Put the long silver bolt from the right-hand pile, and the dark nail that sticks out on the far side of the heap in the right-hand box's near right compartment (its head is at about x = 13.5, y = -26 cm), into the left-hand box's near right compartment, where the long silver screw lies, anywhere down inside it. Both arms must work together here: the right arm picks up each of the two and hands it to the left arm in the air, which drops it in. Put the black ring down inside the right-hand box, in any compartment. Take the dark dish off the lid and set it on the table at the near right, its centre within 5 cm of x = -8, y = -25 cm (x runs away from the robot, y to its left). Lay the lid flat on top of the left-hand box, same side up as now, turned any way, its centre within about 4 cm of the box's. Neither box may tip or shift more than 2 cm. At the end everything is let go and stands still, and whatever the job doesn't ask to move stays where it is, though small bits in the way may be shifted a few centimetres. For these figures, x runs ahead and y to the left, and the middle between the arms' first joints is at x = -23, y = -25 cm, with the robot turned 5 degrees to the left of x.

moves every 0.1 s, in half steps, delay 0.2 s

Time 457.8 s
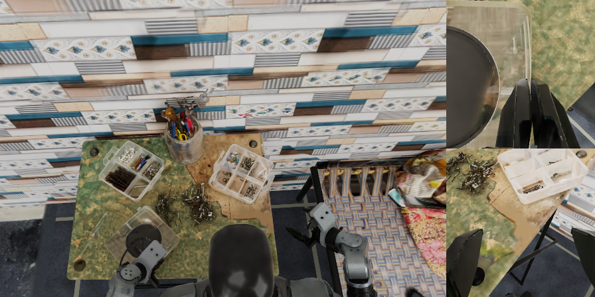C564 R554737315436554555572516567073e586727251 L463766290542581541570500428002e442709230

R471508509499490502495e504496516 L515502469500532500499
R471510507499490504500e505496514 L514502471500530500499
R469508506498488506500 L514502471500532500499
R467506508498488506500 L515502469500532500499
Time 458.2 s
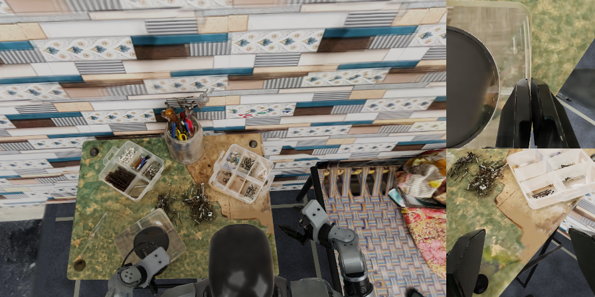C564 R549739316432554550567518572068e586727255 L466766285550580532553501415002e441706230

R469506508499490504500 L515502467498530501499
R469508506499490502500 L515502467498530501499
R469508508499490504500 L517502467498532499499
R471508509501490504500 L517502469498532499499
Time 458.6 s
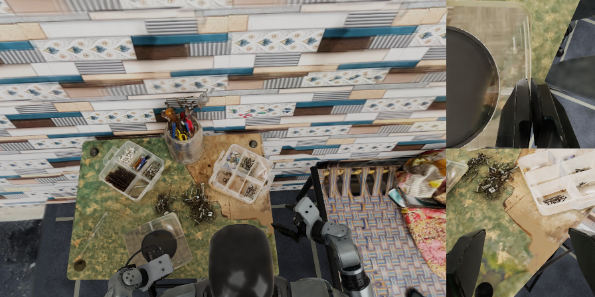C564 R544740317428552546563520575068e586728257 L468766281555581523538501407002e441705231

R473508509501490504495 L513504468498528499499
R473506507501490504495 L512502470498526499499
R475504508501492504500 L512502470498524499499
R478504506499492502500 L511502474498522499499
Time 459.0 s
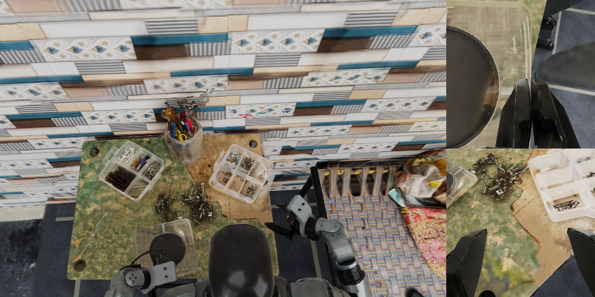C564 R539742319424551540557522579064e585729261 L471766276558581511517501402002e440704232

R480504507499494502500 L508506477498518499499
R482502506501494502500 L507510481498514499499
R484502506 L504514485498510499499
R484500506501494502500 L506514485498508499499
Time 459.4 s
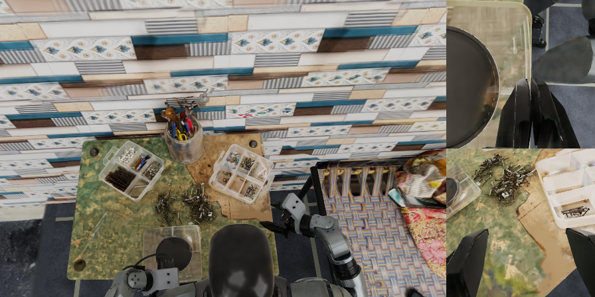C564 R535743319422550537554524581064e585729264 L473767273559581504505502400002e439704233

R484500506501494502500e503496513 L504512486498508499499
R484500506501494502500 L504510486498508499499
R486498505 L503508488498506499499
R487496503 L503508490
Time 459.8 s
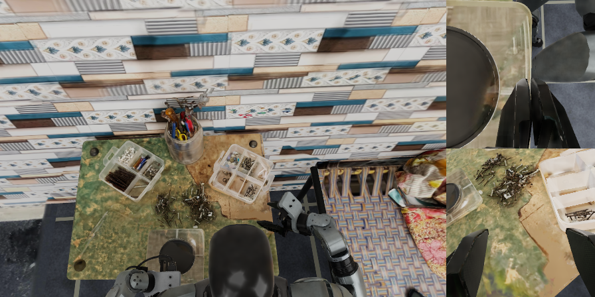C564 R533744320421550535552525582064e584729265 L474768271559581501500502400002e439705234

R489496503501496502500 L500508494
R486494505503496503500 L499508496
R486496505503494503500 L499508496
R486496505503496503500 L500508494e503510495
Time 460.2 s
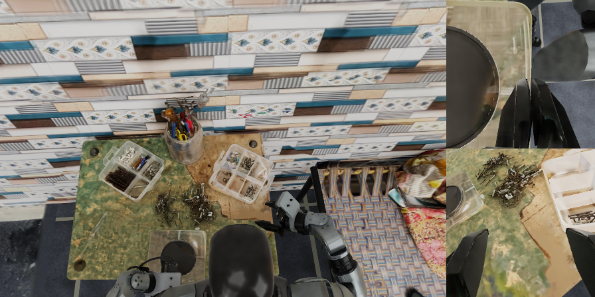C564 R532744320420550534550525583064e584729266 L474770271559581500498502400002e439706235

R488496505501496502500 L500508494e503510495
R488496505 L500508494
R488498505502496501500 L500508492
R488498505 L500508494
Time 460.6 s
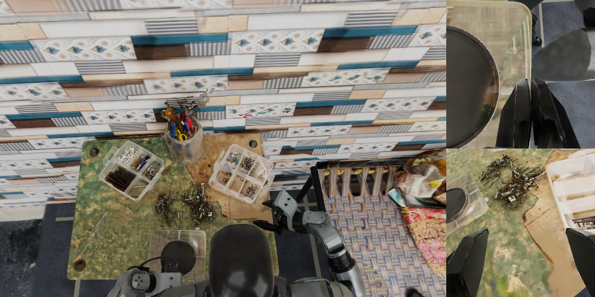C564 R530745321419548532548526584064e584730267 L474771271559581500498502400002e439707234

R488498505503496503500 L502508494
R491496504 L501506496
R493494504 L502504494
R495494503 L500502494
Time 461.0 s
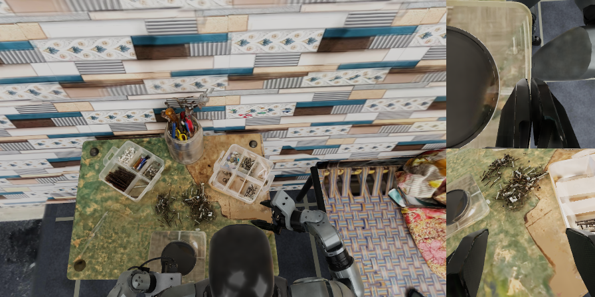C564 R529745321418548531547527584064e583730268 L474772271559581500497502400002e439708235

R495494503 L499500496
R495492503 L501500496
R495492503 L499500496
R495492503 L500500494
R495492503 L501500496
R495492503 L499500496
R498494501 L501500496
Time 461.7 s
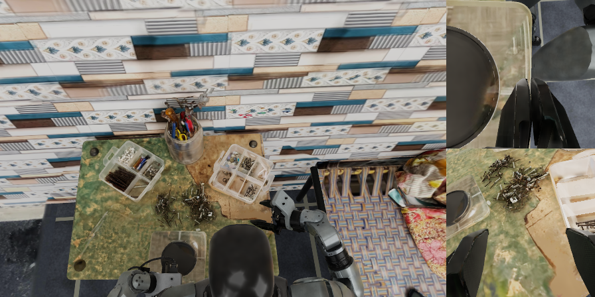C564 R528745321418548530546526585064e583730268 L474772271559581500497502400002e439708235

R498496499 L501500496
L501500496
L501500496
L501500496
L501500496
L501500496
L501500496
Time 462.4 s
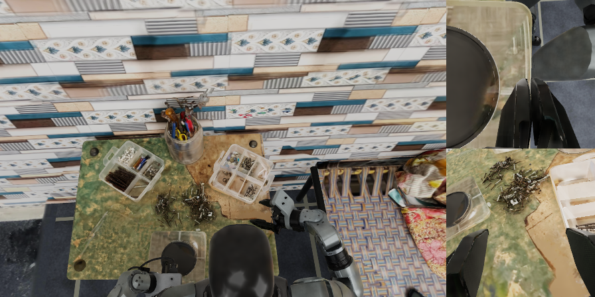C564 R528745321417547530546526585064e583730268 L474772271559581500497502400002e439708235

hold
hold
hold
hold
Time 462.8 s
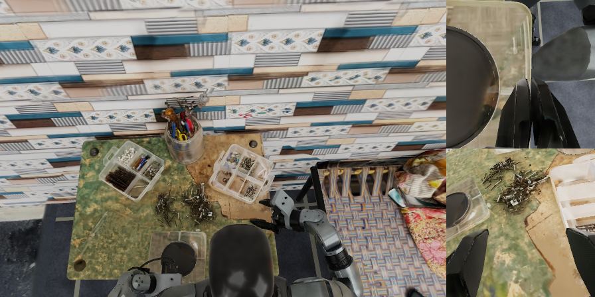C564 R528745321417547531546526585064e583730268 L474772270559581499498501400002e439708235

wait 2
R489504495501496496500 L500500500498500499515
R480510488502492494500 L500500500500500500515
R474514483502488492500 L498502499500500500511
R474516481502488492500
R474516483504488493500
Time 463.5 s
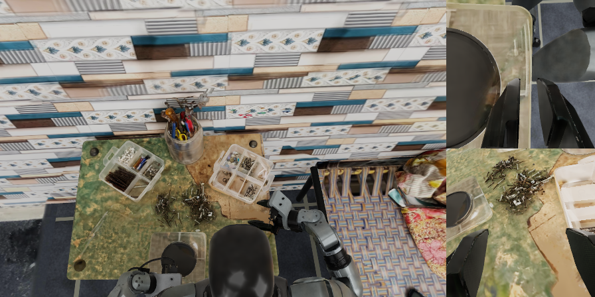C564 R526745320417548528544524587064e583730269 L474772270560580500498501400015e439708234

R472516482504488493500
R471514484504488493500 L495492503498500501508
R472512482504488493500 L492482508498500499508
R472516482504488493500 L489474511500498500505
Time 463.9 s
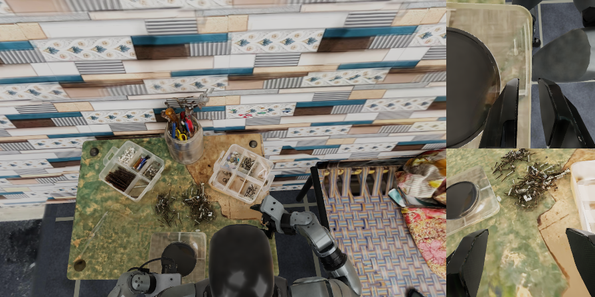C564 R522748317417551524539521590064e582731270 L474772270560580500498501400018e439708234

R472516480503488490500 L490470514
R472516482505488491500 L490468514501500498500
R474516481502488492500 L490470516501500498500
R476516481502490492500 L484482521501498496519
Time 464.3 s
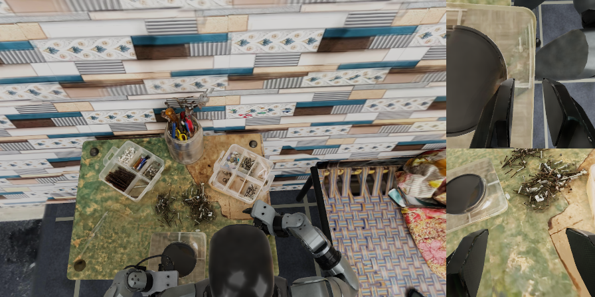C564 R517750314418554519533517593064e581731272 L472768272560580500500500400024e439706234

R476514483504490493500 L481492524501496496519
R476514483504490493500 L476498527501496498510
R476516483502490492500 L477500525499496498500
R476514483502490492500 L475502524499496498500
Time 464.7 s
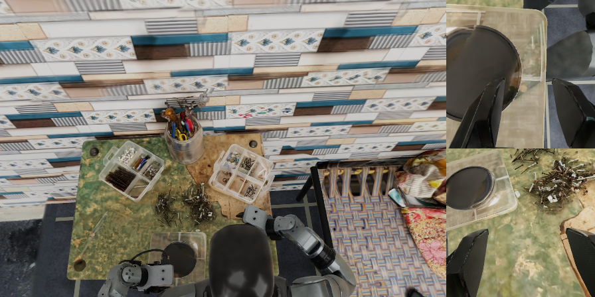C564 R512752311419557515527514595064e579732274 L470765275561579502502501400041e438705236

R476516481502488492500 L475502524499494496500
R479514484504490493500 L478502521499494496500
R479514484504490493500 L477502523499496498519
R477514484502490492500 L475502524499496498519
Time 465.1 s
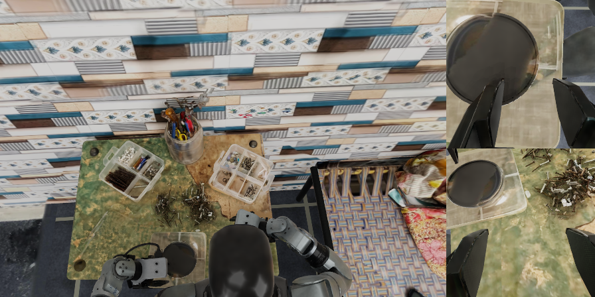C564 R508754308420560511522512597064e577732277 L466766280563578504505501400042e437707239

R476514483502490492500 L475502524499496498510
R477516484502490492500 L475502524497494497500
R479518484502490492500 L475502524499496498500
R479518484504490493500 L473500524499496498500
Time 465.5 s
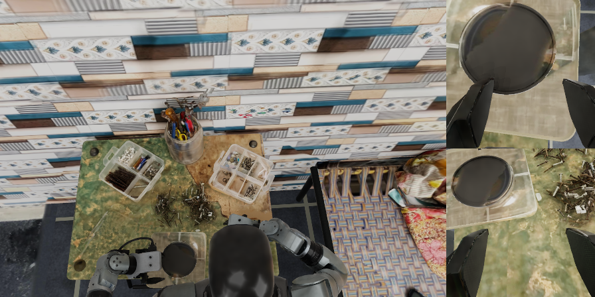C564 R504755306422562507516509598064e574733279 L462766284565576505507500400060e436709242

R479516486504490493500 L473500522499496498500
R479516484503490490500 L482500514
R477518484503490490500 L490500508
R477520484503490490500 L495498503
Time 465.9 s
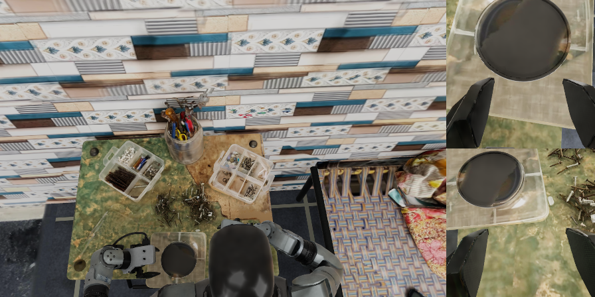C564 R500757303424564503510506599064e572733282 L458767288566575506510499400060e436712245

R477520484505490491500 L497496505
R479518486505490491500 L497496505
R481518487502492492500 L497496505
R484516490502492492500 L497496505
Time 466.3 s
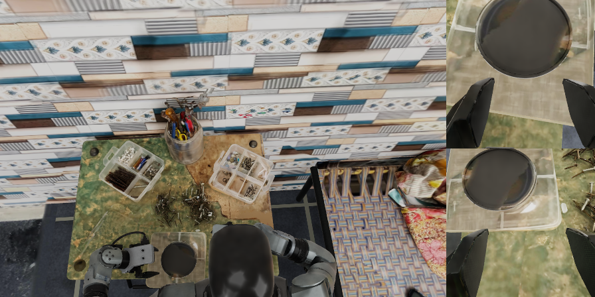C564 R495760300427568500503504600064e567734285 L458767287566575505510498401060e436712246

R486514490502494492500 L497496505
R486512492504494493500 L496496507
R486510490503494495500 L497496505
R489510493503494495500 L497496505e496488507
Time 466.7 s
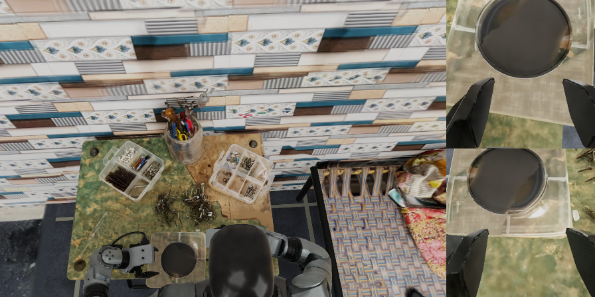C564 R492762298429570497499503600064e564734286 L458767287566575505510498401060e436712246

R489510493501496496500 L497496505e496488507
R489508495501496496500 L498498506
R491508495503496497500
R492508498503496495500
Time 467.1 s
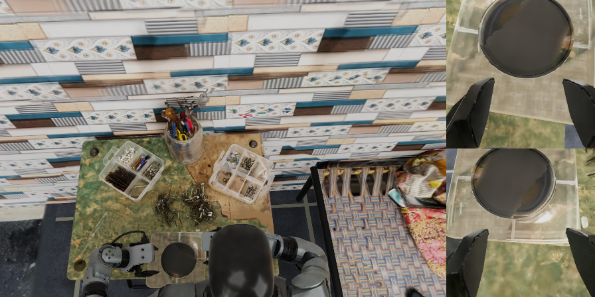C564 R490763296430572495496502600064e562734287 L458766288566575505510499400060e435711247

R492508498 L497498503
R492506498503496497500 L497498503
R493506496 L497498503
R491504495 L497498503
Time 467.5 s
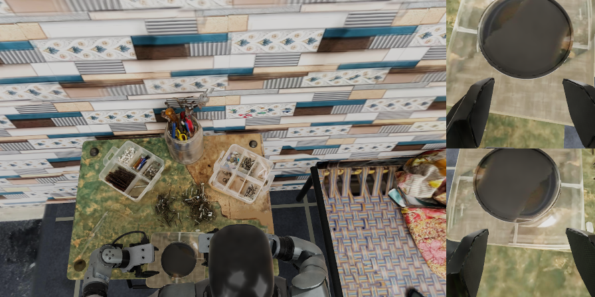C564 R489764296432573495494502600064e560734288 L458767288566575505510498400060e435711247

R491504495503496497500 L497498503
R492506498503496497500 L497498503
R492508498 L497498503
R492506498503498497500
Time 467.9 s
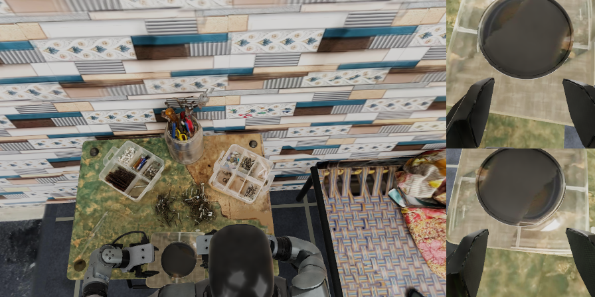C564 R488764295433574494492501600064e559734289 L458767288566575505510498400060e435711247

R490504497503496497500
R494504498
R496506499
hold
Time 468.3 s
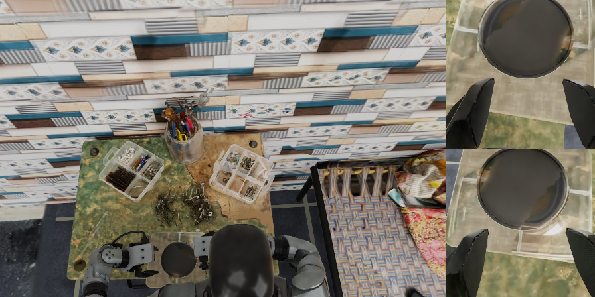C564 R486765294434574493490500599064e557734289 L458767288566575505510498401060e435711247

hold
hold
hold
hold
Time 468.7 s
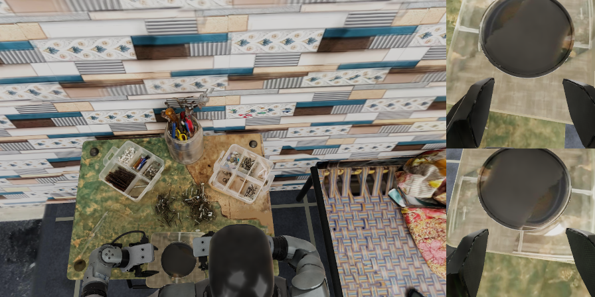C564 R486765294434575493490500599064e557734289 L458766288566575506510499401060e435711247

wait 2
R500502500 L501504498
R500506500 L502506499
R500508500 L502510499
R500508500 L503512497
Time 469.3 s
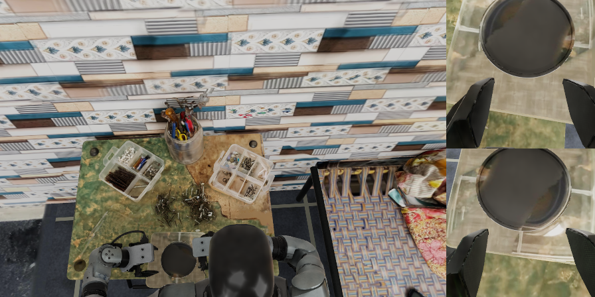C564 R486766294434575493490500599064e557734289 L458767288566575506510499401060e435711247

R501510498 L503512497
R501512498 L505512495
R502512499 L505510497
R502512499 L505510497
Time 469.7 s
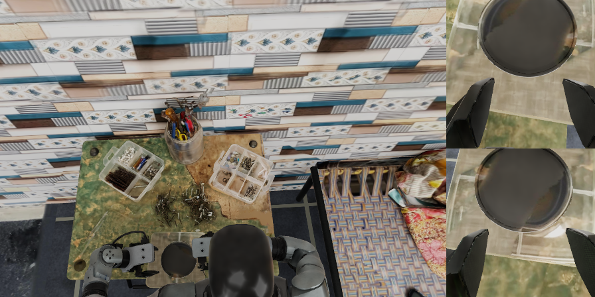C564 R486767294434575493489499599064e557734289 L458768288566575506510498401060e435712247

R502512499 L505510497
R502512499 L503512497
R502512499 L503512497
R502512499 L503512497
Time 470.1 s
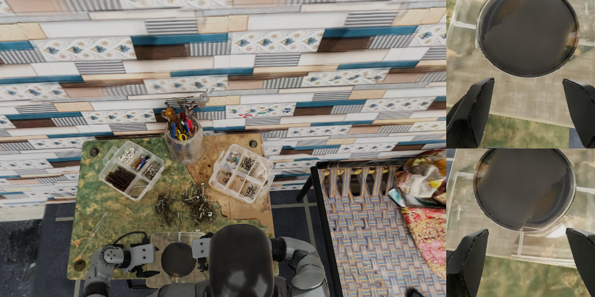C564 R486768294434575493489499599064e557734288 L458769288566575506510498401060e436713247

R502512499 L503510497
R504512499 L503510497
R504512499 L503510497
R504512499 L503508497
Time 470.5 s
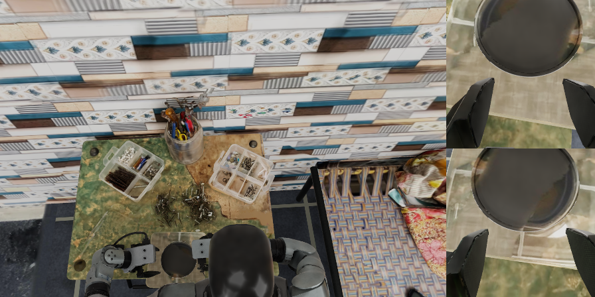C564 R485770294434575493489499599064e557735288 L458771288566575506511499401060e436714247

R502512499 L503508497
R502512499 L503510497
R502510499 L503512497
R502510499 L503508497
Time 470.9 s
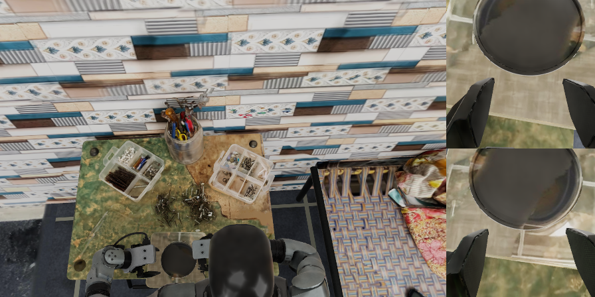C564 R486771294434575493489499599064e557735288 L458772288566575506511499401060e436715247

R502510499 L503506495
R502512499 L505504495
R504512499 L505504497
R502512499 L505504495
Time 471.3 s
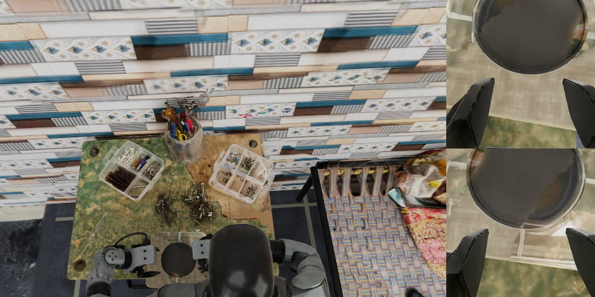C564 R486773294434575494489499599064e557735287 L458773288566575506511499401060e436715248

R504512499 L503504495
R500500500500500500500 L500500500
R500500500
hold
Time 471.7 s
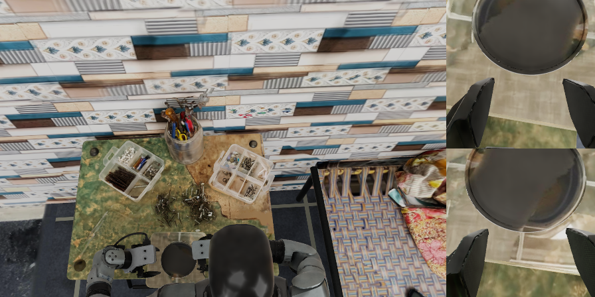C564 R485773294433574493489499599064e558735287 L458773288566575506511499401060e436715248

hold
hold
R497502497 L511500499
R493502496 L516500500
R494502498 L516500500
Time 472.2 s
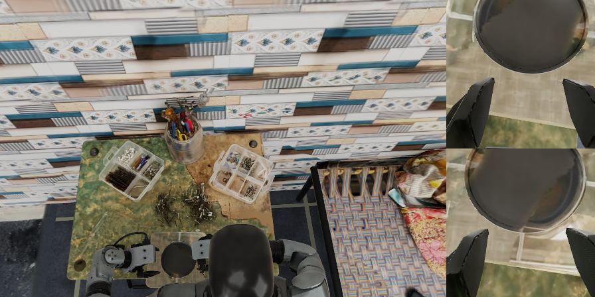C564 R485773294433574493489499599064e557735287 L458773289566575506510499401060e436716248

R494502498 L513502499
R492500498 L513502497
R493502496 L515502498
R495502497 L513500497
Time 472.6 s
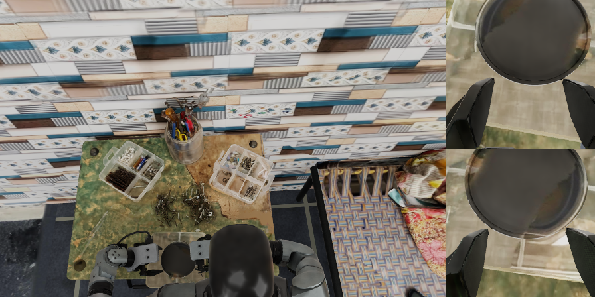C564 R483773293433574493489499599064e556735287 L460772289566574507511499401060e436716248

R494502498 L511500499
R497502497 L508500500
R497498497 L508496500
R497492497 L506492500
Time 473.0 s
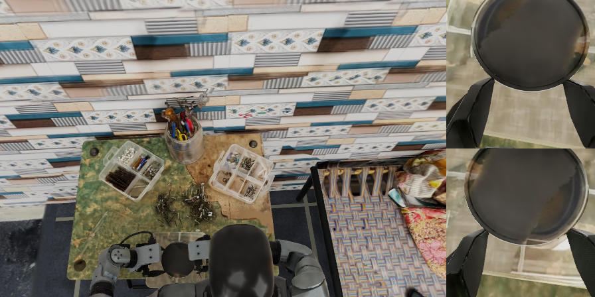C564 R482773293433574494489499599064e555736287 L462773289566575506511498401060e436715247

R497484497 L508482500
R497476497 L508474502
R494468498 L505470503
R493464496 L505470503
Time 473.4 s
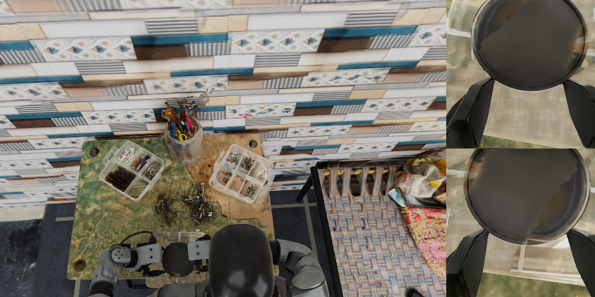C564 R483772293435576494490499599064e554735287 L462771289565575506511498401060e436713247

R493472496 L504478501
R495482497 L504488501
R495490497 L504494501
R493490496 L504496501
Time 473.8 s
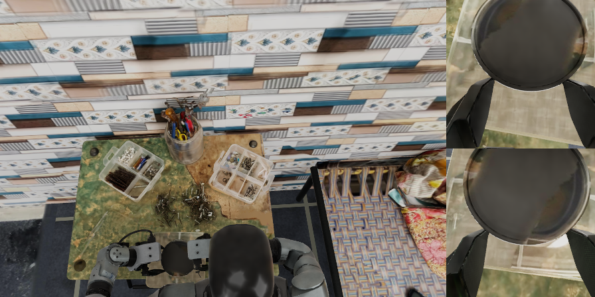C564 R483769294435576494490499599064e554735288 L462767289565575506511499401060e435710247

R493492496 L504496501
R495492497 L504496501
R493492496 L504496499
R493492496 L504498499
R495492497 L504498501
R495492497 L504498501
R493492496 L504498499
